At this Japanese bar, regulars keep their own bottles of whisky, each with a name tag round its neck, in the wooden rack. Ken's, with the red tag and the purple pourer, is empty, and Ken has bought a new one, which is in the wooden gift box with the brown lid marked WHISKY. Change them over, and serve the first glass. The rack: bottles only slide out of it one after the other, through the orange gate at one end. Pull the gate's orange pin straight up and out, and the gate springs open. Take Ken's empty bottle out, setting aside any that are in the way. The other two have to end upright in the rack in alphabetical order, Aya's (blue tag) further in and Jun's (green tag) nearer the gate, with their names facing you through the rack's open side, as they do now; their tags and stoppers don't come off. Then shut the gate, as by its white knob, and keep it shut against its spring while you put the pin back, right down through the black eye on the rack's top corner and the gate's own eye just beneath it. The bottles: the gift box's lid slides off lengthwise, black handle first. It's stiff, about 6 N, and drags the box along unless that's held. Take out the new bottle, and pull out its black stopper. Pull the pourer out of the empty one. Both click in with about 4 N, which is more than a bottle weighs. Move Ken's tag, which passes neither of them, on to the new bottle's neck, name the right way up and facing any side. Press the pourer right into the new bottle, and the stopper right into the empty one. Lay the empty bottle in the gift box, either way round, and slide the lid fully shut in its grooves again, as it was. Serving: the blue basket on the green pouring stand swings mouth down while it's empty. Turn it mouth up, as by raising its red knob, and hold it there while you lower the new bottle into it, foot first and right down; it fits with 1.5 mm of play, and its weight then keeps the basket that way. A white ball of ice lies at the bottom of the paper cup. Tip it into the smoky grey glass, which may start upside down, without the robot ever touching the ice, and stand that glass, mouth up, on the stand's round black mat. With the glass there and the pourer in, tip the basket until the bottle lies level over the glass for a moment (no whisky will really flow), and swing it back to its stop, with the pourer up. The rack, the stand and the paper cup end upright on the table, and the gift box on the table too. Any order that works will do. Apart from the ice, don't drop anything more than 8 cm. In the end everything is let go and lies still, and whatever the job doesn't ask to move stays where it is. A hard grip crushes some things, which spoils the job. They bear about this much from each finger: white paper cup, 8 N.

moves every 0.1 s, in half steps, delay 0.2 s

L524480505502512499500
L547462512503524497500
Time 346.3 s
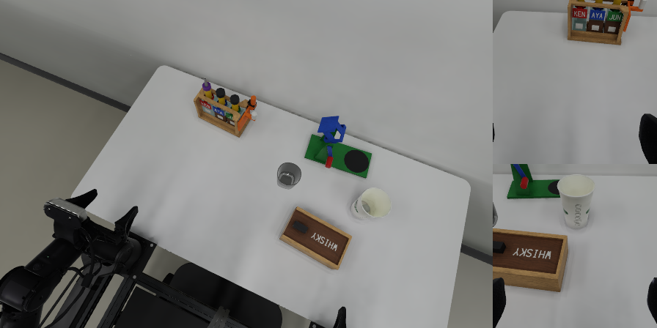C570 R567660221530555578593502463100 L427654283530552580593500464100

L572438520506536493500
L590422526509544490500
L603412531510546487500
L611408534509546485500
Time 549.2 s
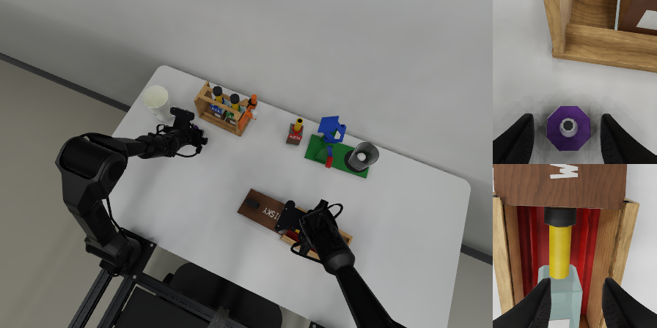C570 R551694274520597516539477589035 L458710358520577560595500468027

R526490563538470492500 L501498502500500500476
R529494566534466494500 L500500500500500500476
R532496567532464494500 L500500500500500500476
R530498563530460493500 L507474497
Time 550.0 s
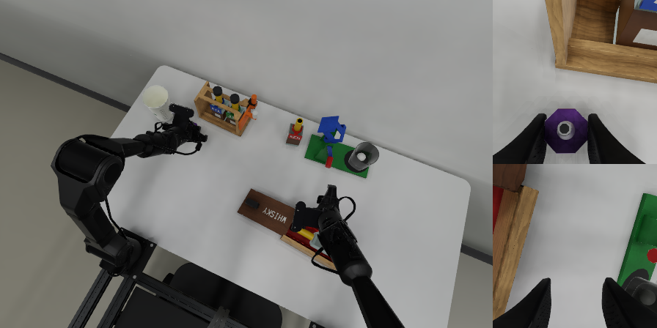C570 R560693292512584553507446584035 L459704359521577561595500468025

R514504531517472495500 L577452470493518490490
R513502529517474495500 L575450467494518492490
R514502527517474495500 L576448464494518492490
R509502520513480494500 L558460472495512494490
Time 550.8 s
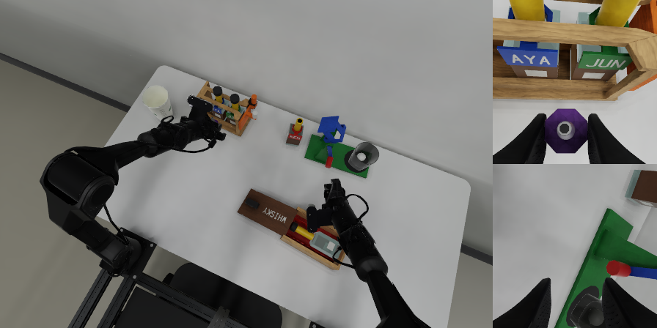C570 R564693300500572570482432571035 L481690353536577553588492453025

R508498518514484496500 L558464487502514504490
R511498519515480495500 L565470489502518504490
R514496522519478494500 L580470488502522505490
R510496517515484495500 L561484488501518506490
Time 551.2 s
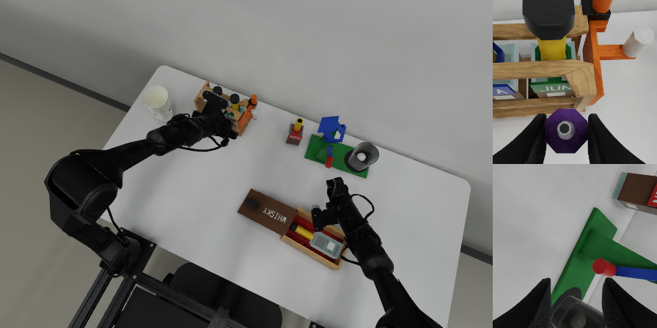C570 R566692304494566575475426563035 L491683353538576552584495446025

R506494519515484495500 L563492483497520503490
R509494520517482495500 L570494480497524503490
R511494526520480496500 L583492476496528502490
R510492522517484495500 L565494478496522502490
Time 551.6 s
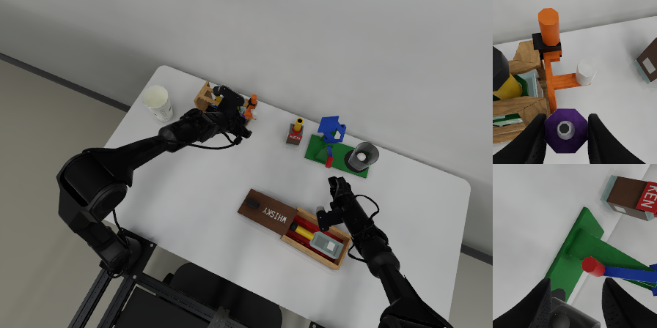C570 R568692306487559580468421553035 L504680352544576548576497435025

R508492523518482496500 L565492480496520500490
R509492525518480496500 L572488479497520499490
R510494526521478497500 L586484477498522501490
R507494521516482497500 L566488477498518501490
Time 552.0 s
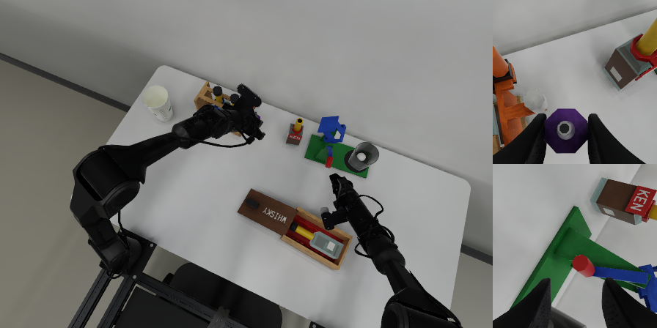C570 R569692309481553583462418543035 L514679351548576543569497428025

R507498521514482498500 L564488481499512503490
R508502523513482501500 L561488484499510503490
R509504525513482501500 L562486486499508503490
R507504521512482501500 L553488485500508504490
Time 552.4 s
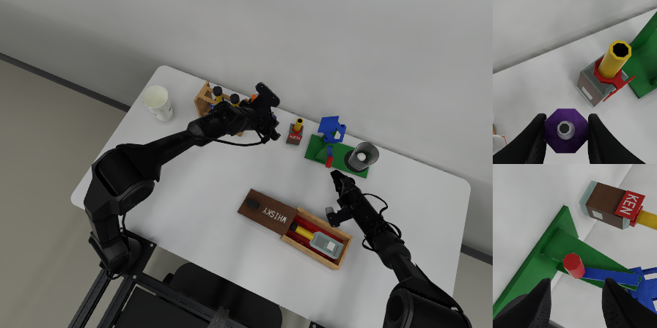C570 R570692312472546584458415533035 L525676349552576540563497423025

R505502517511486500500 L540492487500506504490
R506504515509488500500 L532494488
R506504513507490501500 L526496489
R508506512507490501500 L522496490499500503490
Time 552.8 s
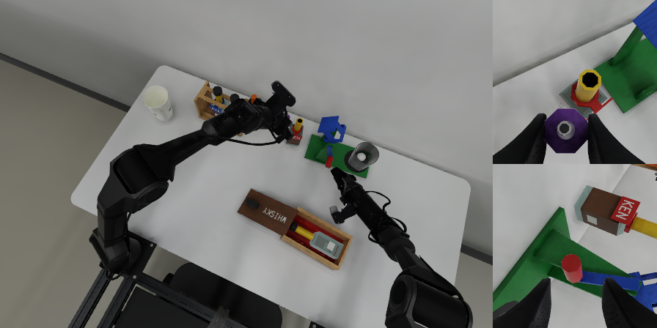C570 R570694315464542583456414525035 L533674349552576539561499421025

R508506512507490501500 L520496491
R508506512507492501500 L518494492
R507504510505492502500 L517494490500500504490
R507504510505492502500 L517494490
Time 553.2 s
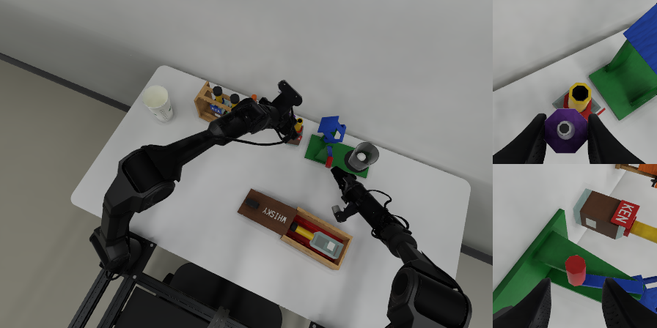C570 R571695316459539582456413520035 L537673349552576539561499421025

R506502508505494502500 L513498490
R505500506 L509500490
R504498505 L504502489
R504496505 L502500490
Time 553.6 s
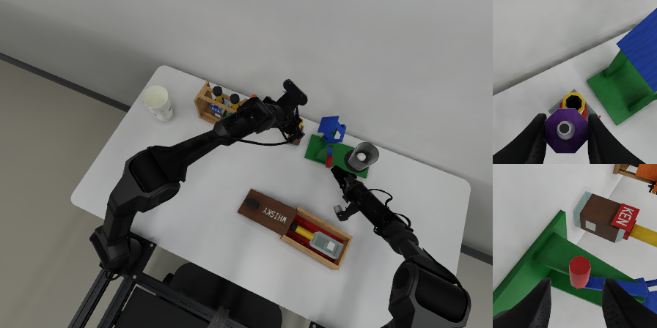C570 R571696317456538581455412517035 L538673349551576540561500421025

R504496505 L502500490
R504498505 L502500490
R503498503 L503498492
L502498495
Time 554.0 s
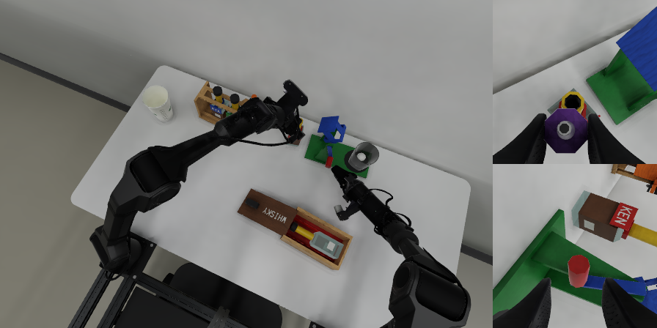C570 R571696317456537582455412516035 L538673348550577539561500421025

hold
hold
hold
L513502510
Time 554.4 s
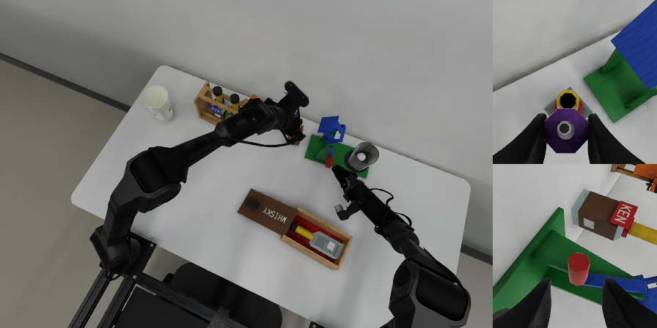C570 R572696317456537582456412516035 L539673347550577539561500421025

L523504518
L521506517
L517512514
L517512514
L513508510
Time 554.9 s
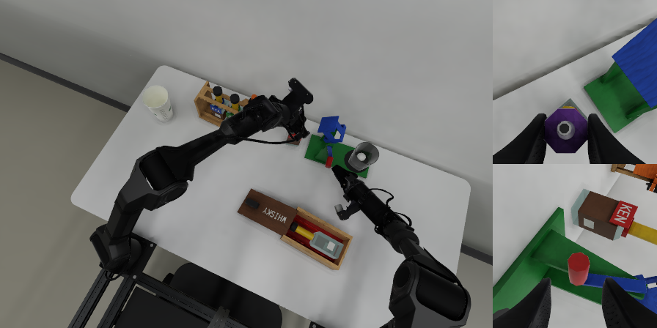C570 R572696317456537582456412516035 L542673350550577539561500421025

L506506504
L501504502
hold
hold
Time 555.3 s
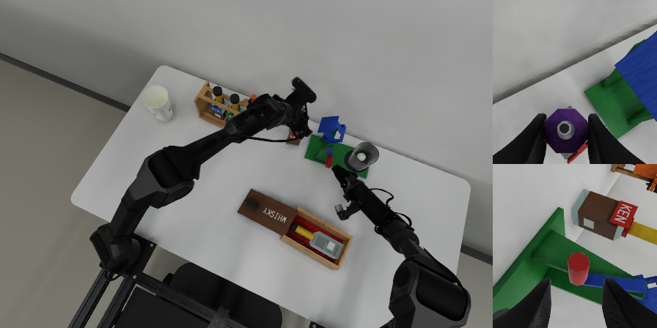C570 R572696317456537582456412516035 L544674351550577539561500421025

hold
hold
L498504501
L501504502
L501508502
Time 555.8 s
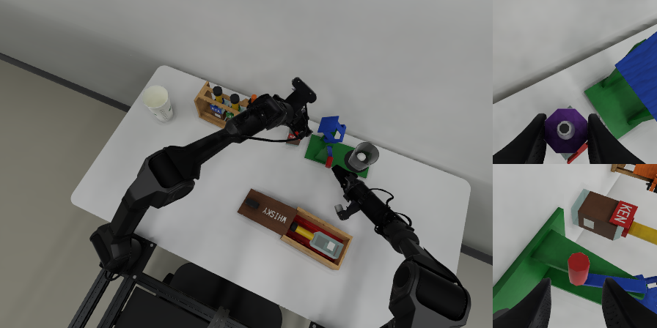C570 R572696317456537582456412516035 L544675351550577539561500421025

L499510503
L499510503
L501510502
L501512502
L502514504
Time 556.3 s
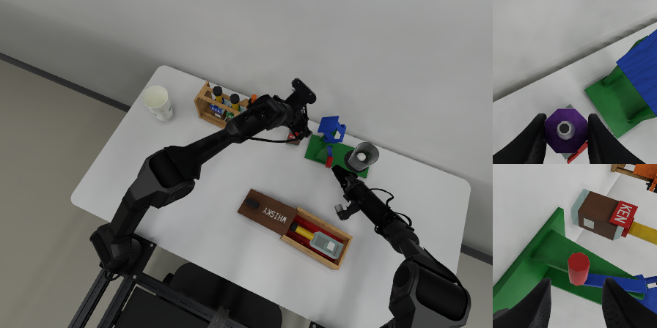C570 R572696317456537582456412516035 L544676351550578539561500421025

L502518504
L502520504
L502516504
L502510504
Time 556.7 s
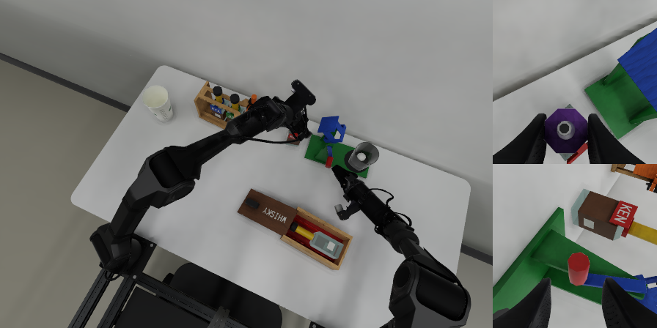C570 R572696317456537582456412516035 L544678351550578539561500421025

L499506503
L499504503
L499504503
hold
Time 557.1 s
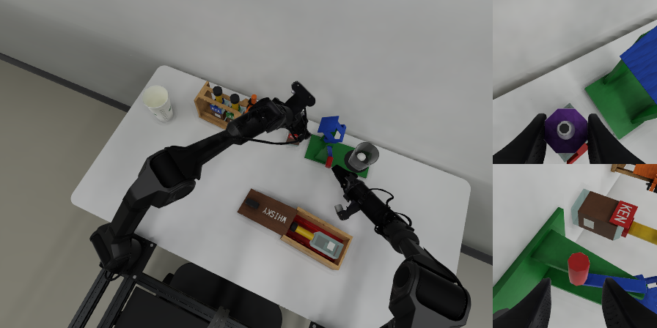C570 R572696317456537582456412516035 L544679351550577539561500421025

L498504501
hold
hold
hold
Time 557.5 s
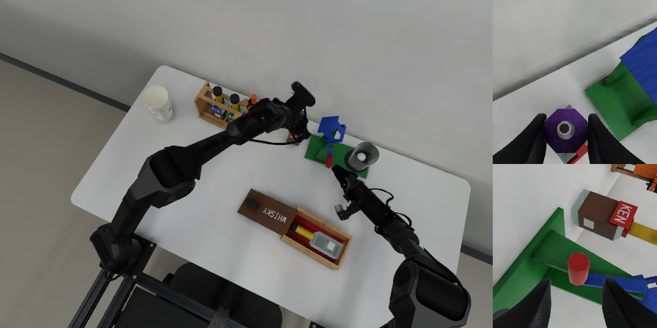C570 R572696317456537582456412516035 L544679352550577539561500421025

hold
L500508500
L500514500502500499490
L500520500
L500520500
L498518501
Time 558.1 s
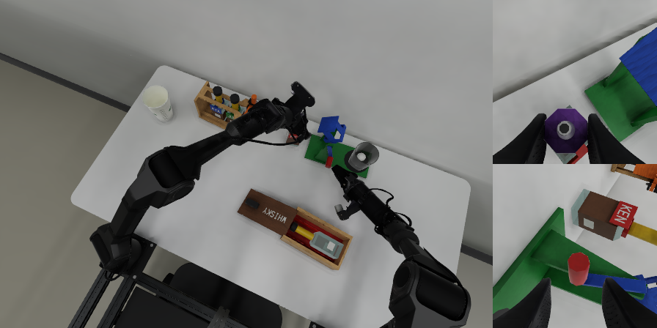C570 R572696317456537582456412516035 L544679352552575540561500421025

L498516501
L500508500
hold
hold
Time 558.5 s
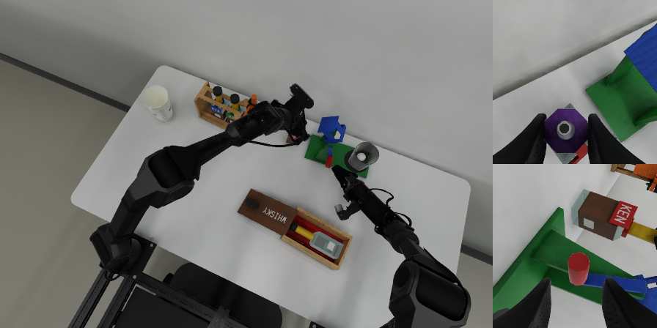C570 R572696317456537582456412516035 L544681352551576540561500421025

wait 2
L500502500498500501520
L502502499498500501520
L500502500500500500515
L500492500
L501486502
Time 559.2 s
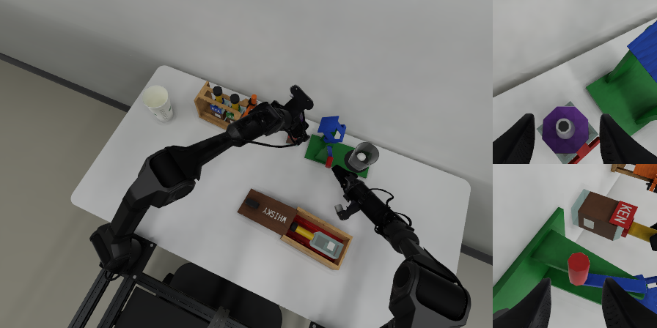C570 R572696317456537582456412516035 L544683351550577539561500421043

L503486501
L503488501
L490464493
L483438486
L467426484506498495500
L455426487509498491500
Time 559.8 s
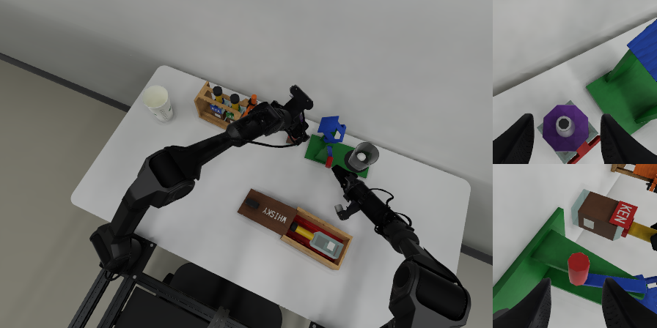C570 R572696317456537582456412516035 L542677351551576540561501421044

L460464494518500481500
L471496504525500472500
L484524509528502465500
L493536510528504465500
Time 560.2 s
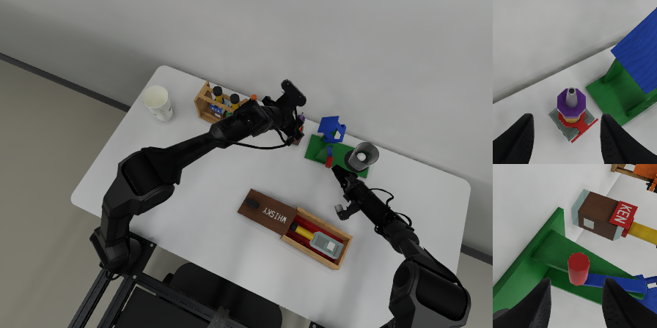C570 R572696317456537582456412516035 L537670348557569545561501421044

L496532502529504463500
L495526494529506463500
L491516491529504461500
L488512488528504459500
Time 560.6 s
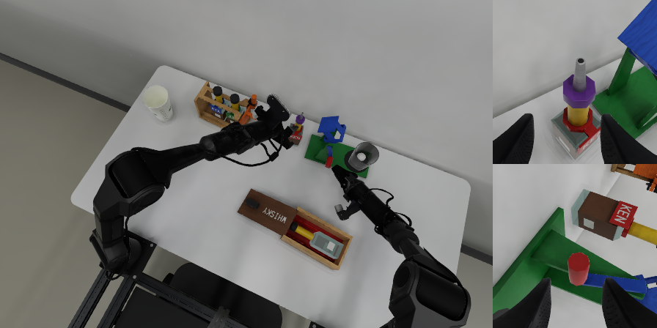C570 R572696317456537582456412516035 L535678348569550552559503419044

L490514493526504460500
L493522494525506463500
L502526499522508466500
L506526504519508470500
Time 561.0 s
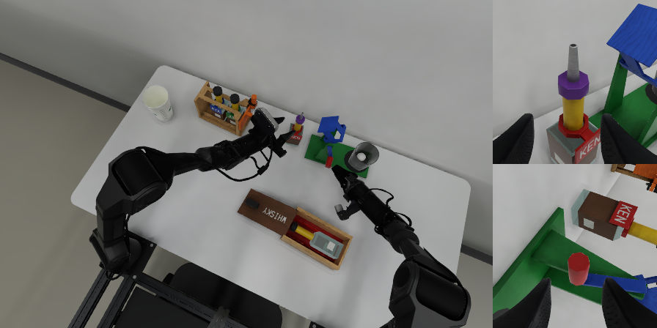C570 R572696317456537582456412516035 L534680346580522556557502418044

L509522505515506474500
L506516504510504483500
L506510504507504486500
L505510506507504486500
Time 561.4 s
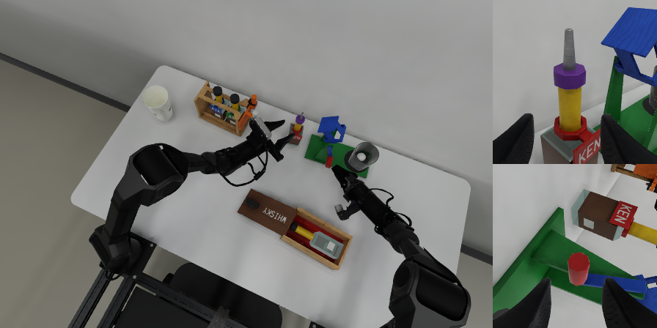C570 R572696317456537582456412516035 L535684346584509554554502416044

L505514506506504484500
L507518506506504484500
L504514505504502489500
L501508502502502495500
